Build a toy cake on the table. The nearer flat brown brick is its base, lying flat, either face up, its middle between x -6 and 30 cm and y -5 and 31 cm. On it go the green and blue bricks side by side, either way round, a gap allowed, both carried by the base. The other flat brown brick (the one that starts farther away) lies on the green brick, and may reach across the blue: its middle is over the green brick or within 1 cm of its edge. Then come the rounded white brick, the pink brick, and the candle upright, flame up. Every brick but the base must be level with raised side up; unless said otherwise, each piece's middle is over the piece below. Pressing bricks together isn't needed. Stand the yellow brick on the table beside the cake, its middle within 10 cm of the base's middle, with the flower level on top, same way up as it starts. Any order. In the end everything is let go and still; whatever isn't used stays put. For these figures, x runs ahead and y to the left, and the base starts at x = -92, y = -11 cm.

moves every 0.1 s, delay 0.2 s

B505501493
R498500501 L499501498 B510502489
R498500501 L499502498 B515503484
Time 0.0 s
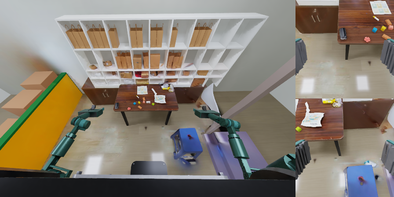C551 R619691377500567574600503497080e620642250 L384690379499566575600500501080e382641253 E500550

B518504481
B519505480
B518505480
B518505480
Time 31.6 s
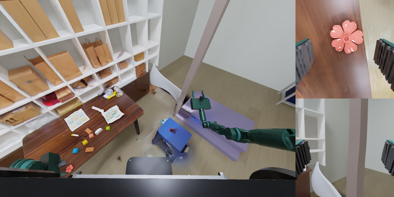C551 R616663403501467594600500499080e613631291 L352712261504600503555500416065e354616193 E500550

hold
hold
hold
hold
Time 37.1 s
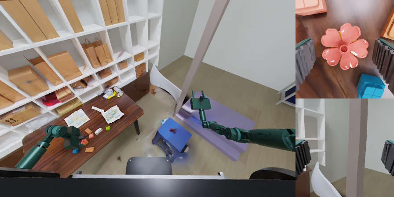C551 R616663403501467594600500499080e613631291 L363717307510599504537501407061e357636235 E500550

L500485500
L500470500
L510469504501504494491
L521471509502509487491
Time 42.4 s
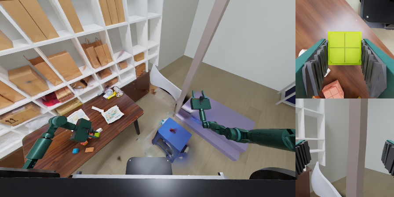C551 R616663403501467594600500499080e613631291 L390707311543590503505501400032e362639240 E500550

L479518461499500501500e492489466
L491508483e497495485
L498502496
hold
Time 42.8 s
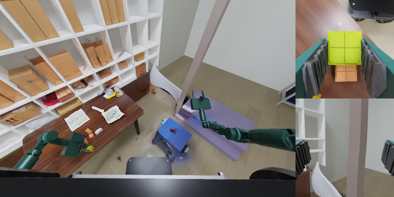C551 R615663403501467594600500499080e613631291 L381715293542591502505499400032e358635225 E500550

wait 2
L500502501501499500500
L501504501
L501505501500498500500
L500504501
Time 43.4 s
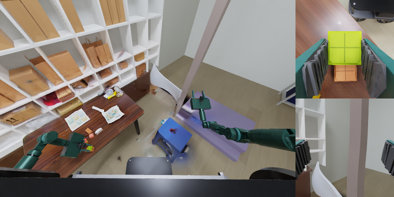C550 R614660409500467594600500500080e612628297 L381712298543590504507501400032e359632227 E500550

L500504501500499499500
L500505500500498499500
L501504500
L501502500
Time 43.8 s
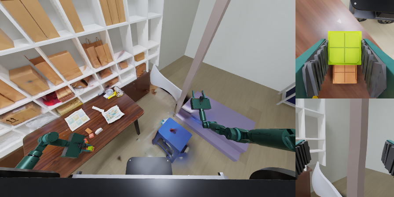C550 R614660409500467594600500500080e612628297 L381714297543590505510501400032e360632227 E500550

hold
hold
hold
L500501500500500500517
L500501500500500500517
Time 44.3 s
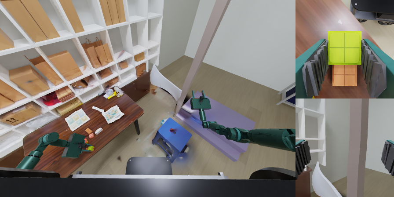C550 R614660409500467594600500500080e612628297 L381715297543590505510501400032e360632227 E500550

L500501500500500500510
hold
hold
hold
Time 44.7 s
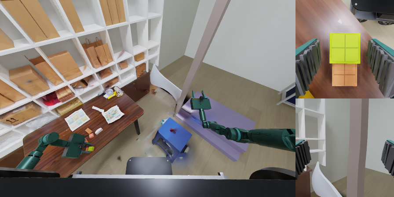C550 R614660409500467594600500500080e612628297 L381715297543590505510500401049e360632226 E500550

L500485500
L500470501
L488469499499499508500
L476472497498498516500
L484485499499499511500
L496497499
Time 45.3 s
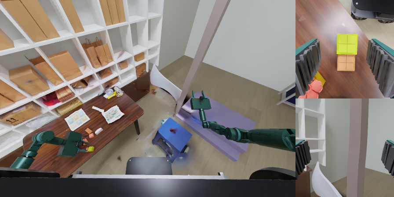C550 R614660409500467594600500500080e612628297 L377702297533594505513500401049e358631225 E500550

hold
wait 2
L474510498500500502500e490495499
L426523494499499508500e474486499
L414522492499498510500e471484500
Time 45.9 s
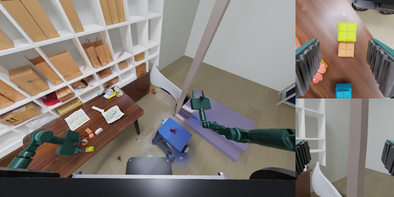C550 R614660409500467594600500500080e612628297 L372703297530595504512500401049e355629225 E500550

L458509495499499504500e486492500
L492501498
hold
hold
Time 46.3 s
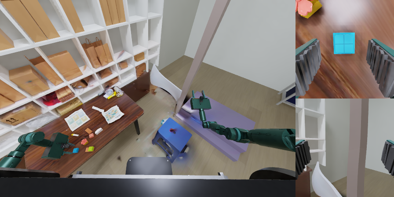C550 R614660409500467594600500500080e612628297 L350708294521598503514500401049e348625225 E500550

hold
L502507501500499500500
L503512501
L504514501500498501500
L504512501
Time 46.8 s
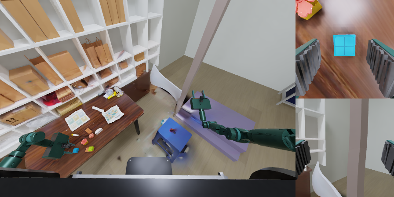C550 R614660409500467594600500500080e612628297 L350710295521598503515500401049e349626225 E500550

L503512501
L501514501
L502514500
L502514500
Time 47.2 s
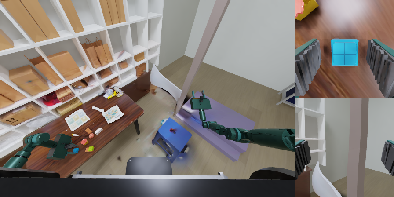C550 R614660409500467594600500500080e612628297 L351716295520598503516500401049e351628226 E500550

L501509500
L500502501501500500478
L500500500501500500478
L500501500500500500486
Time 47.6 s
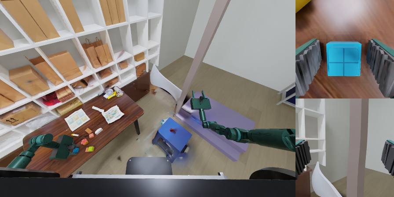C550 R614660409500467594600500500080e612628297 L352720295520598504516501401041e352629226 E500550

L500501500500500500495
L500500500500500500495
L500500500500500500495
L500486500500500500505
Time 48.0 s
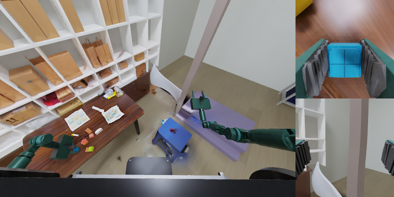C550 R614660409500467594600500500080e612628297 L352719295520598504516501401032e352628226 E500550

L500471500
L516469501500503500500
L532471502499506500500
L522484501499504500500
L504497499
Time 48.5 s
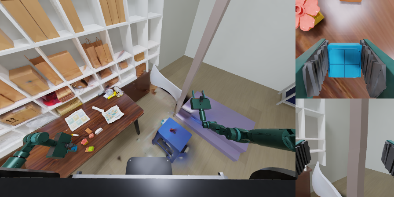C550 R614660409500467594600500500080e612628297 L359707295520598503512500401032e351627225 E500550

hold
hold
hold
L516505501e504503501
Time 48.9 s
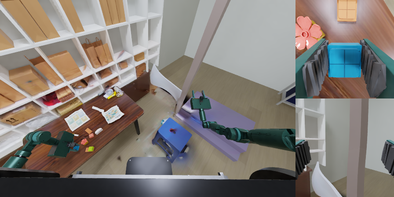C550 R614660409500467594600500500080e612628297 L360706296520598503511500401032e353628225 E500550

L546511503500501499500e512507502
L552510503e514508503
L527504502e508505502
L505501501
hold
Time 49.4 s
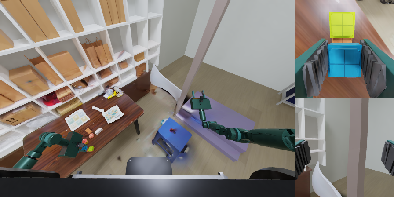C550 R614660409500467594600500500080e612628297 L376709296521598502510499401032e356630226 E500550

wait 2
L499503501
L498505501501501500500
L498505502
L499504501
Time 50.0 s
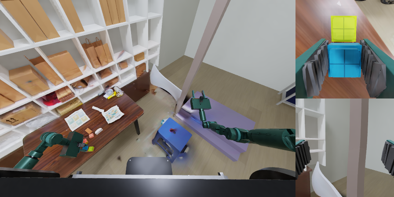C550 R614660409500467594600500500080e612628297 L376710297521598503509501400032e356630226 E500550

L500504500
L500505500
L500505500
L500505500
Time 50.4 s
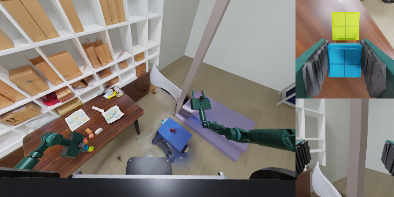C550 R614660409500467594600500500080e612628297 L375712297521598503509501400032e356630226 E500550

L501505500
L501505500
L500505501
L500505500
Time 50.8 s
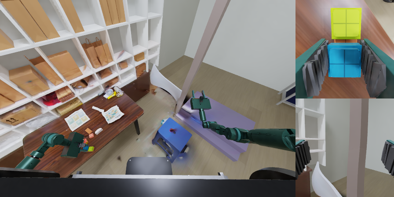C550 R614660409500467594600500500080e612628297 L375713297521598503509501400032e357630226 E500550

L501503500
L502503500
L503504500
L502503500
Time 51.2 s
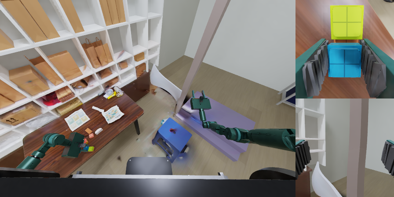C550 R614660409500467594600500500080e612628297 L375715297521598503510501400032e357631226 E500550

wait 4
L502501500500499499500
L504501500500498499500
L504501500
L502501500
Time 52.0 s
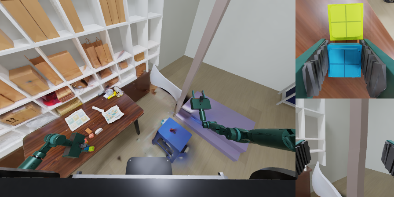C550 R614660409500467594600500500080e612628297 L377716297522598503510501401032e358631226 E500550

hold
hold
hold
L499500500
L498500498
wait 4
L502500500500499500500
L504499500501498500500
L503500499
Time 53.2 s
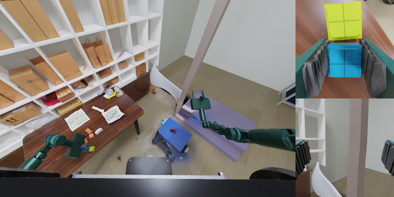C550 R614660409500467594600500500080e612628297 L377716297522598503511501401032e358631225 E500550

hold
hold
hold
hold
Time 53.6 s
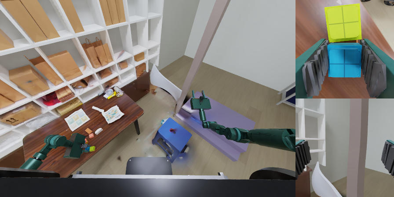C550 R614660409500467594600500500080e612628297 L378716297522597504513501401032e359631225 E500550

L501500501
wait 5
L501500500499500500517
L500500500499500500517
L500500501500500500510
hold
hold
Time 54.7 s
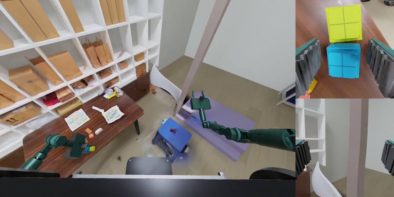C550 R614660409500467594600500500080e612628297 L378715297522598504513501401049e359631225 E500550

hold
L500485500
L500470500
L494476502501507503500
L488484504503515506500
L487487505503517507500
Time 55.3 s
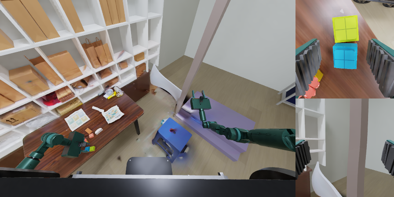C550 R614660409500467594600500500080e612628297 L377707298521598504509502400049e356630225 E500550

L487487505502517507500
L493492503501510504500
L498498501
hold
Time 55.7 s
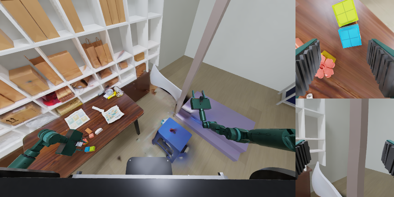C550 R614660409500467594600500500080e612628297 L372702299513599504487505401049e351628228 E500550

hold
L500503499498497500500
L500505499496494500500
L500505499496494500500
L500504499497495500500
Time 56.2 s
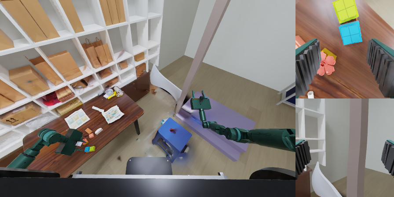C550 R614660409500467594600500500080e612628297 L372703299512599501491502400049e351628229 E500550

L500504499497496499500
L500505499497496499500
L500505499497495500500
L500504498497495500500
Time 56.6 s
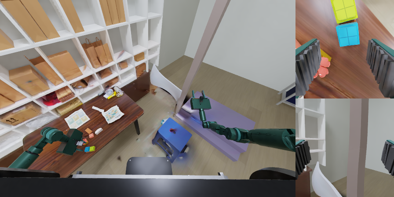C550 R614660409500467594600500500080e612628297 L372705298513599497497498400049e352629231 E500550

L500504499497496500500
L500504499497496500500
L500504499497495499500
L500505499497495499500
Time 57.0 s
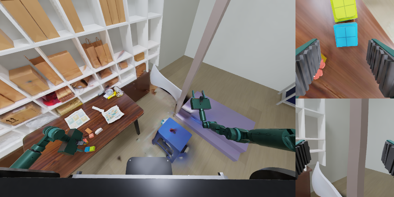C550 R614660409500467594600500500080e612628297 L372706297513599494504493400049e354631233 E500550

L500504499497496500500
L500503499497496500500
L500502500
hold
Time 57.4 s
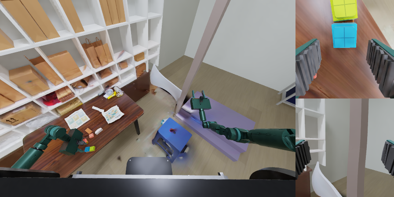C550 R614660409500467594600500500080e612628297 L372708297514598490511488401049e355631235 E500550

hold
hold
L501506499
L502511499
L502511499
